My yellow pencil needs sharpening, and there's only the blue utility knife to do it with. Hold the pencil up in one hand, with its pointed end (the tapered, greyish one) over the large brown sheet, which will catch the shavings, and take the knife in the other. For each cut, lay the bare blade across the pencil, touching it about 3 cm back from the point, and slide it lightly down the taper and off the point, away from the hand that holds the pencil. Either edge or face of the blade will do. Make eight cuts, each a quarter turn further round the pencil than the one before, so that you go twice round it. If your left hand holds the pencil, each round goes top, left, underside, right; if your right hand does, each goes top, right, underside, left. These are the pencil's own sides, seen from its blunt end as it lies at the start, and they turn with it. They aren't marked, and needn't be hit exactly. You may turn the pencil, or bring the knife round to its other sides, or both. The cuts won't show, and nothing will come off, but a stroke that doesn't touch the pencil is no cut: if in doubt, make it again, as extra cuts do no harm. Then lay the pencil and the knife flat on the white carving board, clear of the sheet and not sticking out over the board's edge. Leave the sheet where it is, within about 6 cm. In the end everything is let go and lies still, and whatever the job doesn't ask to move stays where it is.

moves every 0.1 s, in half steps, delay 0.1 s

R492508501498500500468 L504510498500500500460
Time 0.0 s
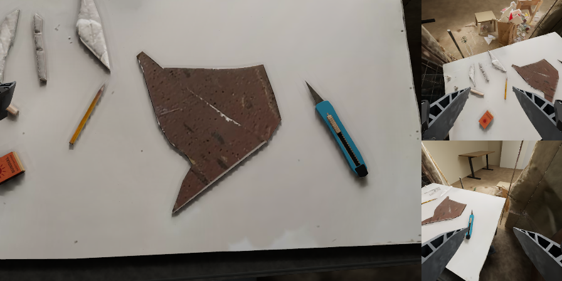C580 R592663276466559573591502541078e596592161 L425662299517583552596498471079e377575205

R486518505496500498468 L508518497500502500460
R479522506496498498480 L513526493500502500462
R477522506 L510526495500502500481
R477522506496498498500 L513526493498502500492
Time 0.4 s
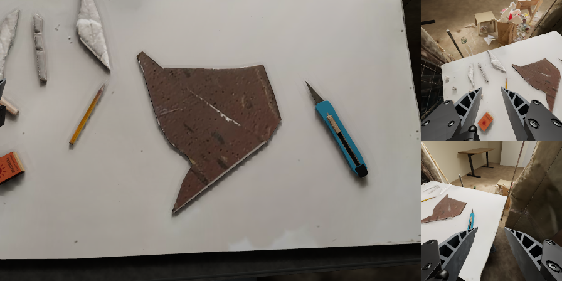C580 R589667277466561571591502541047e597593163 L427666299518583553595499470028e377576207

R482518505 L508522495
R481518507498498498500 L508522495500502500500
R481522507496498498500 L508524495
R477522506 L511528493498502500500
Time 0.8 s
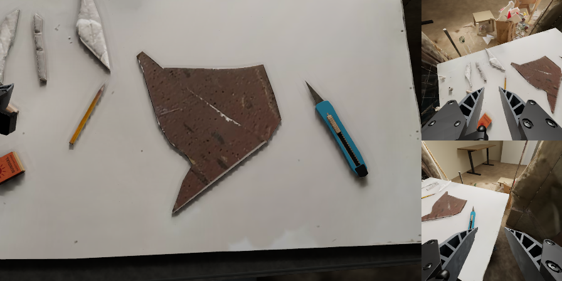C580 R585671278467564569591502542047e599594165 L429670298518583553595499468027e377579209

R479520506496498498500 L511528493
R479520506 L510526495500502498500
R479520508496498498500 L510526495
R479522506 L511526493498502500500
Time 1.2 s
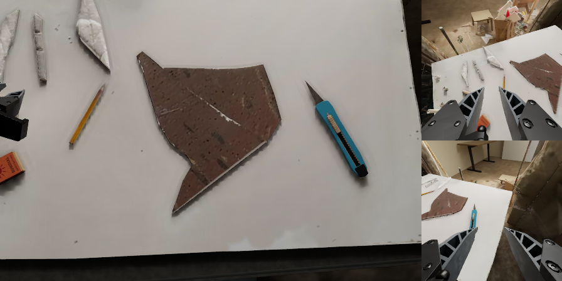C580 R582675279467566568591502542047e601595167 L431675298519583553595499467027e376582210

R479522506496496498500 L511526493
R479522506 L510526495500502500500
R481522507496498496500 L510526495
R481522507496498496500 L509528493498502500500
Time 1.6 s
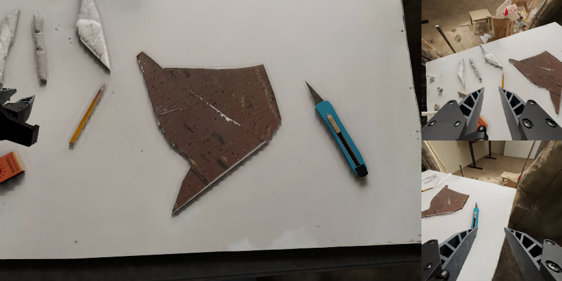C580 R578680280468568565590502543047e603596171 L433679297520583553594499466027e376585212

R477522506496498498500 L511528493500504500500
R479522506496498498500 L511526493
R479522506496498498500 L511526491
R479522506496498498500 L510526495498502500500
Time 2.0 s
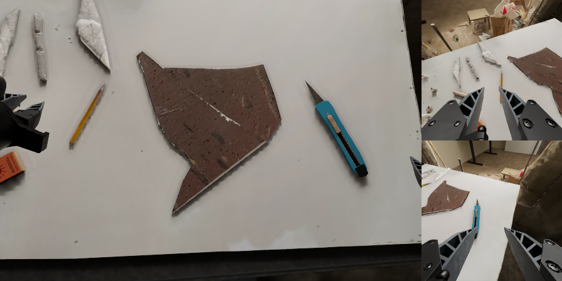C580 R574684281468571563590501544047e605598175 L434684296521582553593499464027e376588214

R479522506496498498500 L510526495
R481522507496498498500 L511526493500504500500
R481522507496498498500 L511526493
R483522507496498498500 L511528493
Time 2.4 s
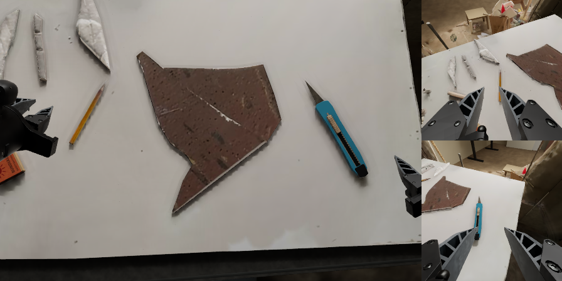C580 R570689282469573561589501545047e608600180 L436689296522582553593500462027e377591215

R481522507494498498500 L508526495498502500500
R483522507494498496500 L509526493
R481520509 L509526493500504500500
R481522509496498498500 L511526493
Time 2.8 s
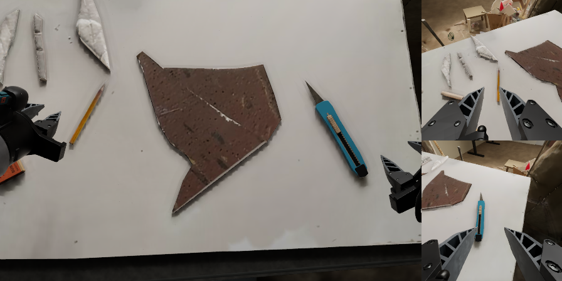C580 R567694283470576558589501545047e610601185 L438693295523582552592500461027e377595217

R483522509494498498500 L511528493
R485522509496498496500 L510526495500502500500
R485520509496498496500 L508524495
R485518507 L508522495500502500500
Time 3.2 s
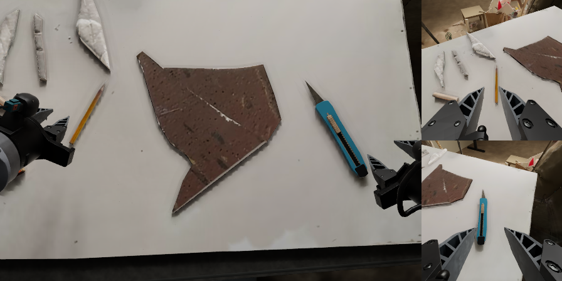C580 R563699283471579555589501546047e611603191 L440698295523582552591500459027e378598218

R487514509498498498500 L508522495
R489514507496498498500 L506520494498502500500
R495508508 L504512494
R495508508 L502512496
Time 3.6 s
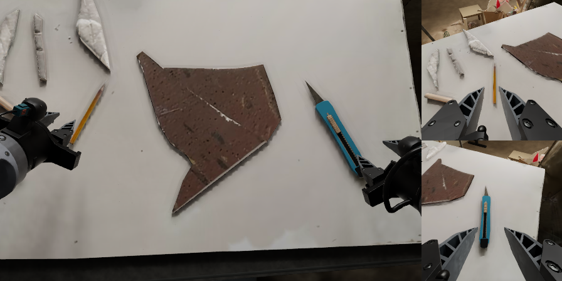C580 R561701284471580553588501548047e612606194 L441701294524582552591500458027e378601219

R496510504 L504514496
R494512504498500498500 L504514494
R496510504 L504512494500502500500
R496508506 L504512496
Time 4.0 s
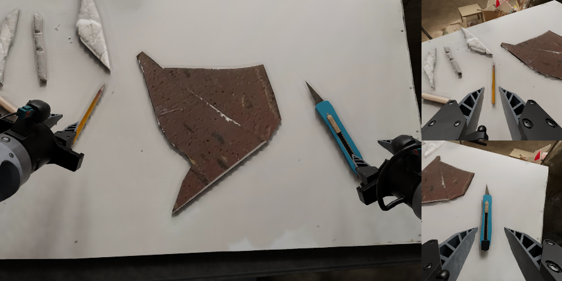C580 R559703285471581552588501548047e611608195 L442703294524582552591500458027e379602219

R496508504 L504512496
R496508504 L504510496
R498508504 L502510496
R498508504498500498500 L502510496
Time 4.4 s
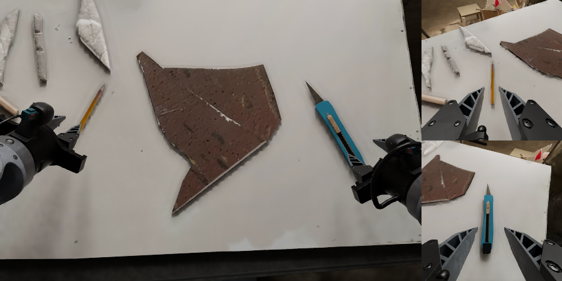C580 R558705285471581552588501548047e611610196 L443704294524582552590500457027e379604220

R498506502 L502510496
R498504506 L502508496
R498506504 L502508496
R498508502 L502508496
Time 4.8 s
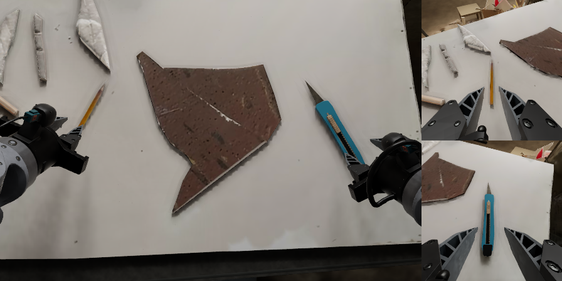C580 R557706286472581551588501548047e610612196 L443706293524582552590500457027e380604220

R498508502 L502508496500502500500
R498508502 L502508498
R498506502498500498500 L502510496
R498506502 L504510496
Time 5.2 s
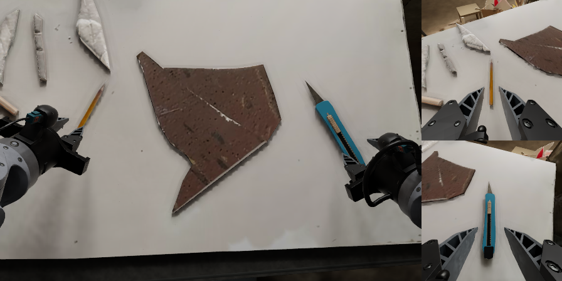C580 R557707285472582550588501548047e609614196 L443707293525582552590500457027e380605220

R498504504 L502508496
R500504502 L500504498
hold
hold
